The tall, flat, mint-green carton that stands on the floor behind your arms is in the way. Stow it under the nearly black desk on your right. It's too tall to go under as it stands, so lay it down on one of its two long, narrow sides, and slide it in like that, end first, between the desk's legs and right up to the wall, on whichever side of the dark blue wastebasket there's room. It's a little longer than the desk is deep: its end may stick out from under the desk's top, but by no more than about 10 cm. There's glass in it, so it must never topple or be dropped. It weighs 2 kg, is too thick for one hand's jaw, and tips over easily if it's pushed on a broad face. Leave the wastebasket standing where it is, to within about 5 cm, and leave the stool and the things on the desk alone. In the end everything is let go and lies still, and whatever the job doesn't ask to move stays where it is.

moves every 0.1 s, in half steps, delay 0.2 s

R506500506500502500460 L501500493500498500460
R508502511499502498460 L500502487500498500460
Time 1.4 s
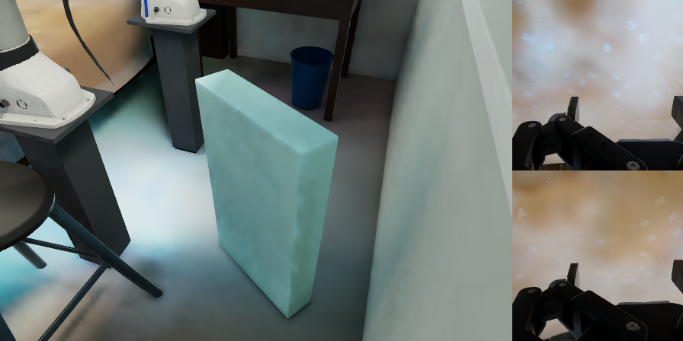C542 R340513619452585518470503405087e479475555 L282517448455588513467497406088e428473412

R522504529498506496460 L501504468501494497460
R531504540497508495470 L502506453500490496468
R545504557496512493480 L502506433499486494477
R552506565494512494490 L501506422499484494486
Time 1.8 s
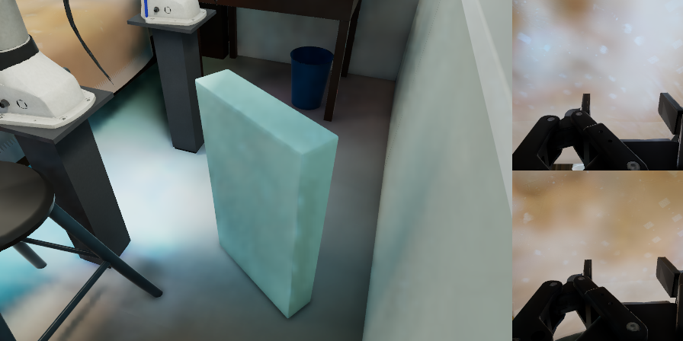C542 R343513623453586519467503406058e479475554 L282517444455589512470498405062e429474414

R566508583493516492500 L502510403501482493495
R576510593492518489500 L501512393500480491500
R592510602492522486500 L506514374500474488500
R602510608491526487500 L507514362500472488500
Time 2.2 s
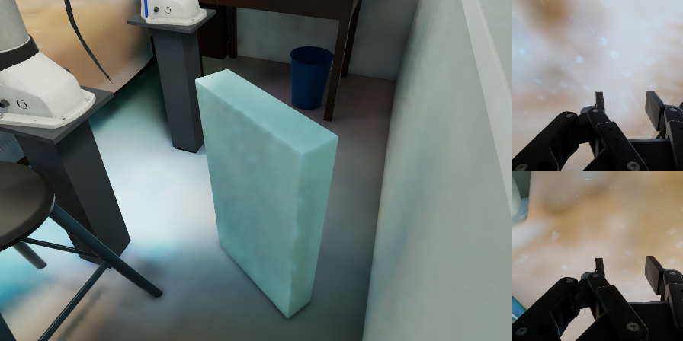C542 R355515638460589520456500410043e475473551 L282519426458591507483500402044e429473419

R615512602491526487500 L514516358500470488500
R617512593490524485500 L519516364500472488500
R622510577490524485500 L530516372500472487500
R628508567490524485500 L536516373500470488500
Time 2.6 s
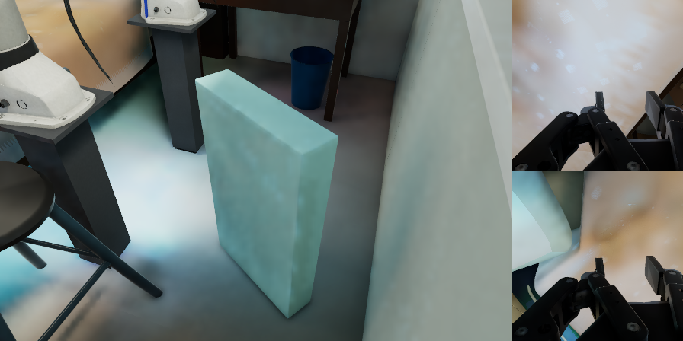C542 R378518659472594520440499420043e468467549 L285523398465594500504501400044e425468425

R639508550490522490500 L546518379500470488500
R644508538491518491500 L554518382500472488500
R649510519492516493500 L568518390502472487500
R651510506492516493500 L577518394502470487500
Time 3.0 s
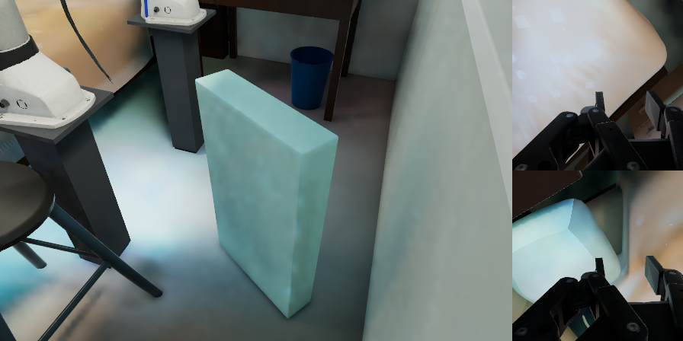C542 R406520672484597517427500432043e462463549 L294526372474596493526501404044e419462429

R655512488490516494500 L589520404502470487500
R656512477490518494500 L595520407502472487500
R652512461492518493500 L605520413502472487500
R649514451492516493500 L610520417502472487500
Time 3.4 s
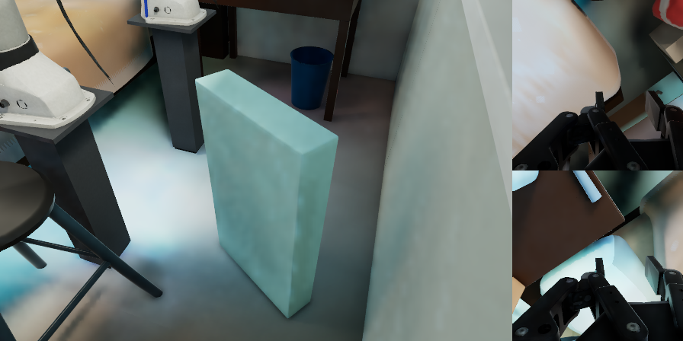C542 R438522672490599512418499443043e460464544 L311531350484598491547499412044e415459432

R643518436492516493500 L617522427502470487500
R639520429492516493500 L622522431504470486500
R626524413493510495500 L628524437504472486500
R619526405495504498500 L629524441502472487500
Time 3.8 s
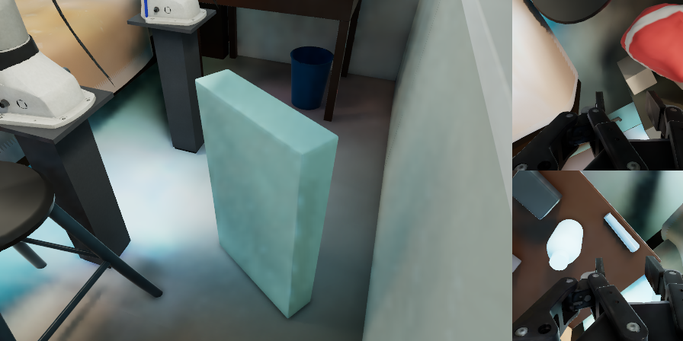C542 R466525662495600507412499453043e458467538 L332534335494599490563496423044e412458434

R606530394496502497500 L634524450502472487500
R598534387496502497500 L636526453502470487500
R583538377496504497500 L637526459505470488500
R579538373496504497500 L635528463505470488500
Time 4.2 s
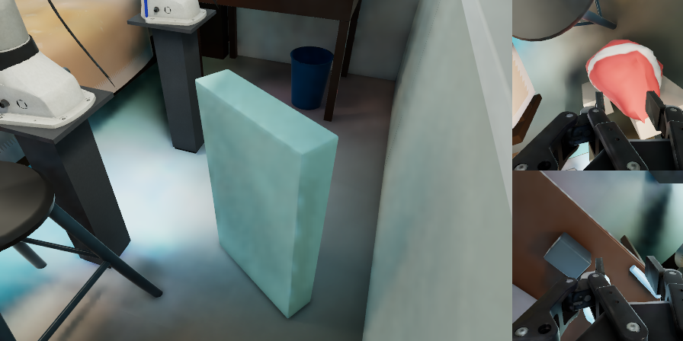C542 R492530643498600503409500458043e455473527 L360540323505600493578492438044e409456436

R566540366496502497500 L636528469504470491500
R558542364496502497500 L636530474504470491500
R546546359496502497500 L636530483506470490500
R540546355496502497500 L636530485506472490500
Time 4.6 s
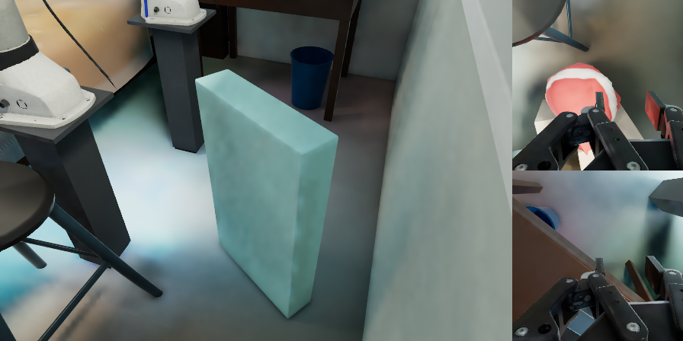C542 R510539612500600499408500461043e445484513 L393546316514599499591487460044e403453432

R527548353496502497500 L630532493506472490500
R521548354496502497500 L632534496504470491500
R507550355494498497500 L606534502505474493500
R502530417 L572520499504484495500
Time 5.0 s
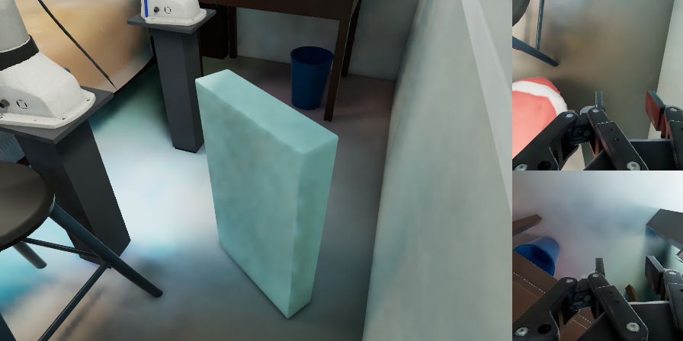C542 R517547585501600497407500464043e432493504 L418552315520598506596482478044e396451425

R498530417495496496500 L582520503503480494500e547518477
R504516452495496498500 L566516505503484496500e568518495
R493532408496496497500 L590530515504482498500
R487540384494492497500 L605526520504474491500
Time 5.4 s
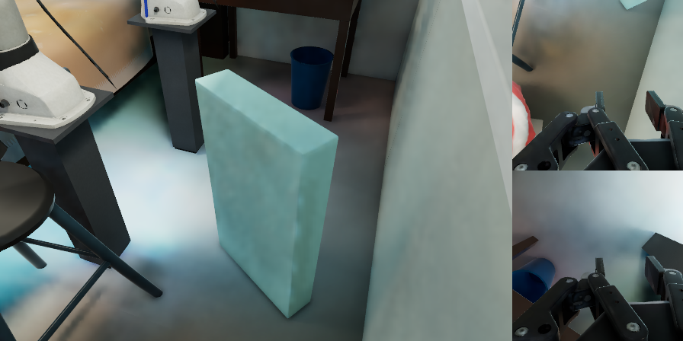C542 R519556561503600493407500462043e417501500 L439557316524596514597477495044e392451415

R473554351491492496500 L627532529507470487500
R467552356494492494500 L626544531507470492500
R461548366492492493500e387518532 L624540540507472492500
R458550368490492494500e395504541 L619532542508474493500
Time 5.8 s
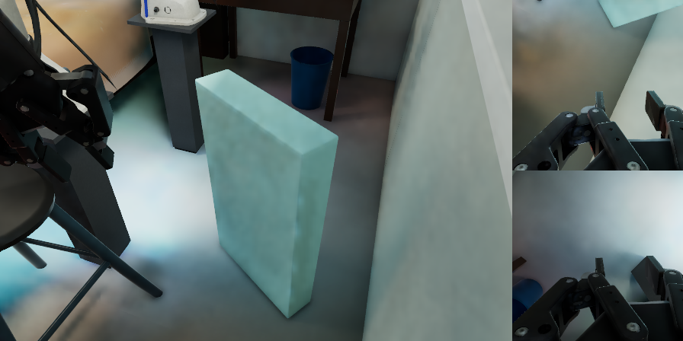C542 R515564535505599488409499458043e401509501 L462565322525594521595472513044e408458414

R448548367490490494500 L615536549509476495500
R441546371493490495500 L616544555509476495500
R435546376492490493500e409512559 L614544559509476495500
R431546378489488492500e415496569 L610538561507476496500e556556499
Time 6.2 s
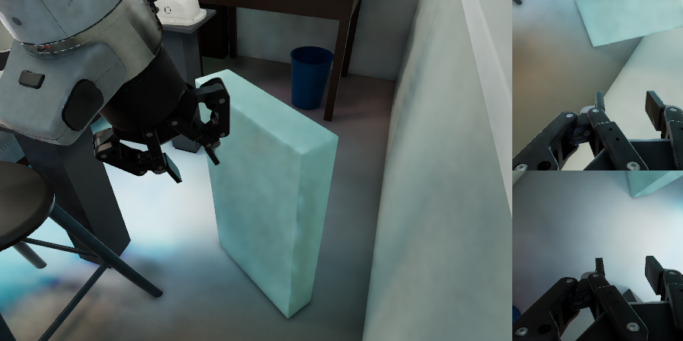C542 R505574506509598482412499453043e379512509 L487573332524592532590467529044e421467412

R425540384489486492500 L607536562507476496500e555558500
R426540393489486492500 L603540564507476496500
R436538403491488491500e452510554 L592536559507480496500
R441534412492490493500e464492547 L583530553507482496500
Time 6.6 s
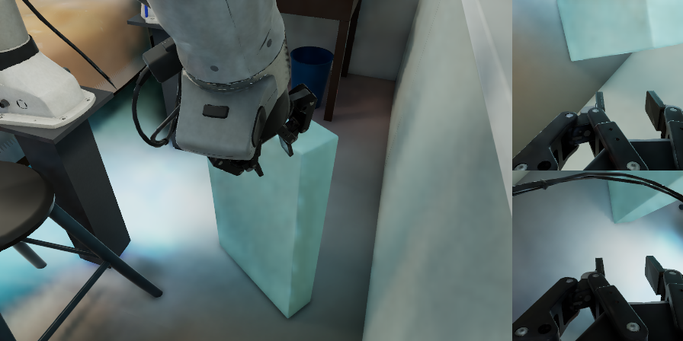C542 R489583481515596476416500446043e362514522 L510582347520589540582462543044e432479412

R443524420493492495500 L571526546505484497500
R448522430493492495500 L565526544506484499500
R459524445494492494500e485502522 L555522538506488499500
R462518450495492496500e492488518 L549516531505490497500
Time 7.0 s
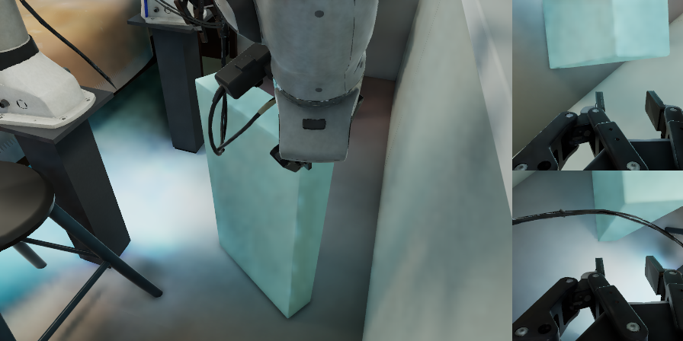C542 R476589463521594472420500441043e355516532 L526589358516587546575459552044e439489410

R469510460495494498500 L537512523504492498500
R478510469 L531510519502492499500
R489510483 L520506512
R492504486499498498500e501486502 L513504507
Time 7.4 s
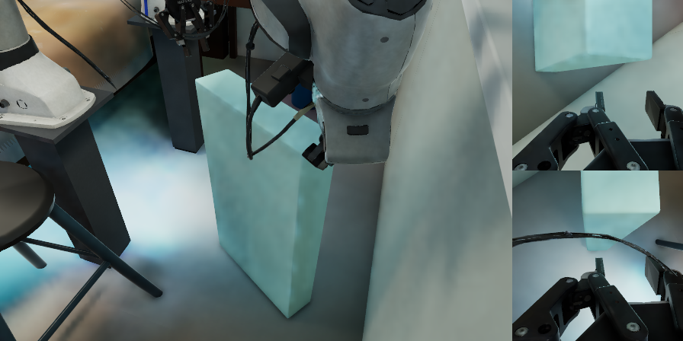C542 R468592453524592469422500437043e352516535 L535592365513586550570457556044e442496409

R498500496e503482501 L506500503
L503500501
hold
hold
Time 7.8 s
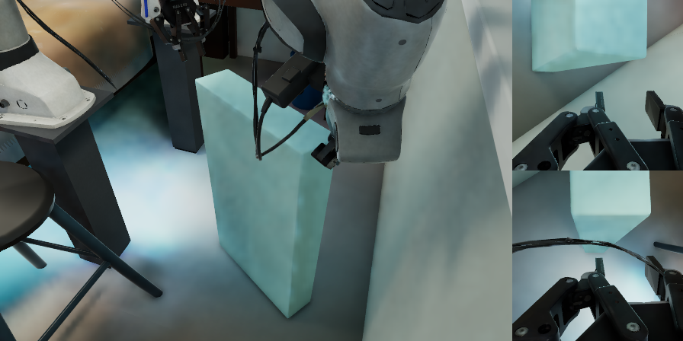C542 R466593451525592469423500437043e352515535 L538593366512586550570457557044e443498408

hold
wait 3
R506520494 L498518505501498502500
R511538492 L496536509
R521558484 L494558515501498506500
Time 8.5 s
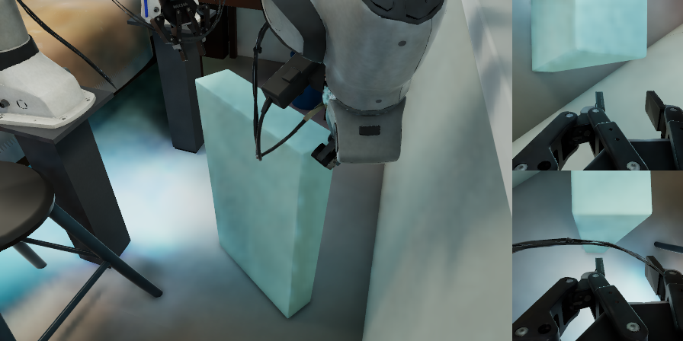C542 R466594451525592469423500437043e353515535 L538593366512586550570456557044e443499408

R525562479 L494566515499500507500
R516538484e521496472 L499540510
R515532485e521490475 L498532508498500505500
R513536486 L495534512499498507500
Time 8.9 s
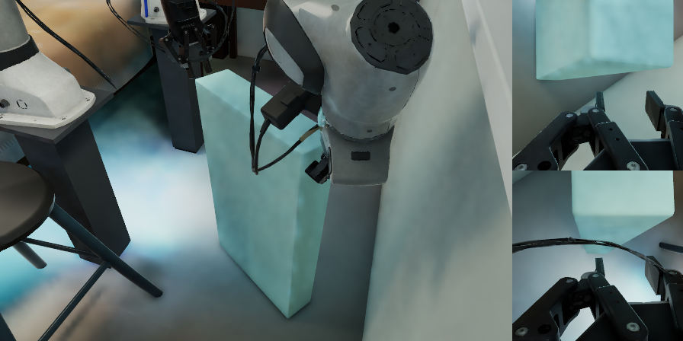C542 R470605449526592470423501436043e355520529 L536605369508586551571459557044e445504408

R519544485 L490546515500498509500e514532513
R523538480499502498500 L492540515e511526517
R514514479 L492512514
R510502481e520482482 L487498514
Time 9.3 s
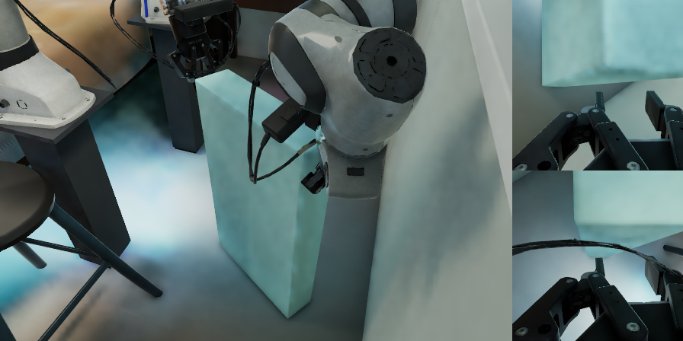C542 R474612447526592470423501437043e359521524 L535613372504586552572462558044e447508410

R509498484e518476483 L486496512
R508498486 L488500511
R506498490 L489500513
R503500494 L485500518
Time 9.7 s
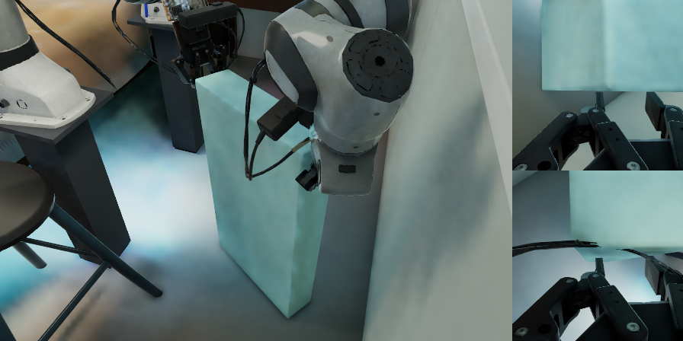C542 R476613444525592469422500437043e362520521 L533613375504586551572462558044e447507413

R500500496 L481498519
R500500496496500497500 L478498523
R495498498 L475494525
R491498500e493490508 L473492526501496502500
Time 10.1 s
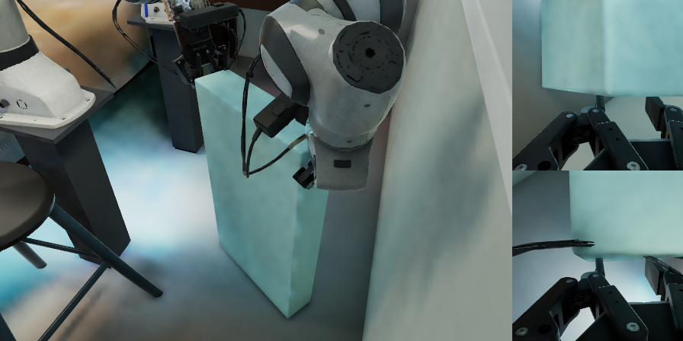C542 R476614443525592470422500437043e363520521 L532613375506586550572462558044e447504415

R484498504497500495500 L465490528
R481498506497500495500 L462488530503496501500
R477498508497500495500 L458486532505496502500
R481498506 L461488528
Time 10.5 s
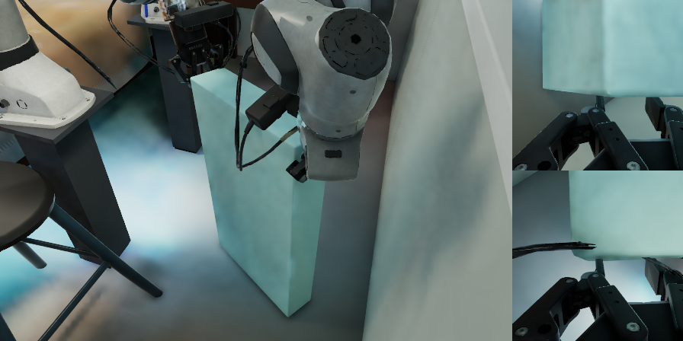C542 R474614445526591469422501437043e361519523 L530611377506587549571462559044e446500418

R488498502496500497500 L468492524
R491498500 L472494524501496502500
R493496499496500497500 L473496522
R491496500 L473496522
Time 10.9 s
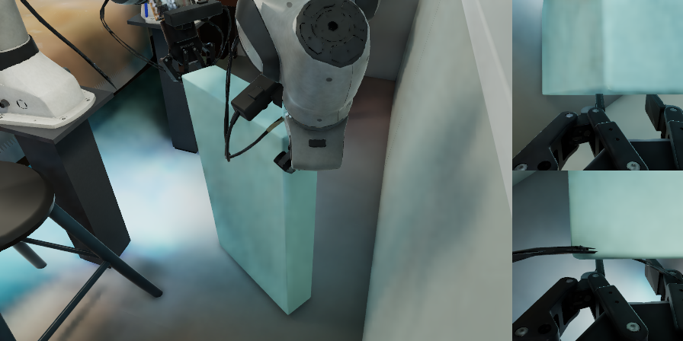C542 R469614448528590468422503438043e357519528 L524608380507586550570460559044e444494421

R493496499496498497500 L473496522
R492496498 L475498521504496503500
R494496497496500497500 L475498521
R497496495 L480500518
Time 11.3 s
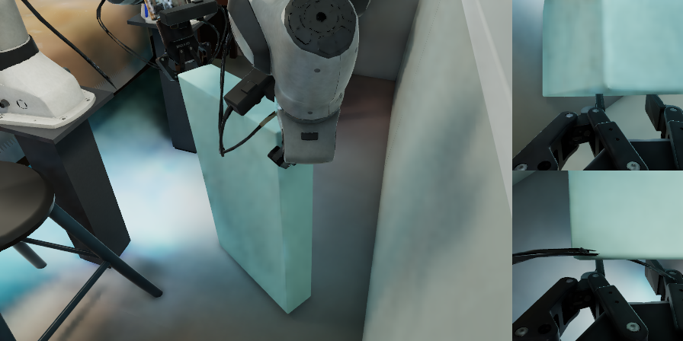C542 R466614449529590468422503437043e355518530 L522607382507586550570460559044e443491423

R502496495 L484502516
R505496493 L485504515
R505496493 L486504512
R505496493 L486504512
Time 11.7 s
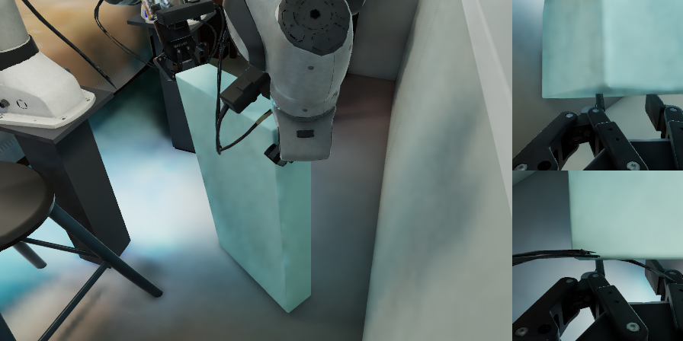C542 R465614450530590468422503437043e354519531 L521606382507586551569459559044e442489423

R505496493 L487504514
R505496493 L487504514
R505496493 L487504514
R505496493 L487504514
R504496491 L487504514
R504496491 L486504512
R504496491 L487504514
R505496493 L487504514
R505496493 L482504510
R505496493496504497500 L479504507502500504500
R508496493496508497500 L471504502503504505500
R507496496496508497500 L467502502505506504500
R508496498497510499500 L465502503506508503500
R510496497497512499500 L464502501506508503500
